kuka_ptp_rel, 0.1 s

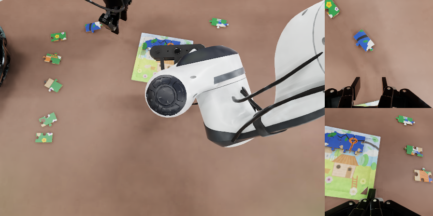R joints 48 29 8 -123 -59 144 107, 361 -87 19, 44 -15 -88, -1 -99 16, 0. L joints -49 42 9 -92 -7 129 -102, 522 98 48, -4 6 -100, 90 -42 -6, 43. Camera -4 -24 866, 33 0 -94, 3 -100 1

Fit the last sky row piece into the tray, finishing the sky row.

L: PTP_REL {A1 0.04, A2 -0.48, A3 0.87, A4 -1.26, A5 -1.13, A6 0.68, A7 -3.29}
L: GRIP(43.2)
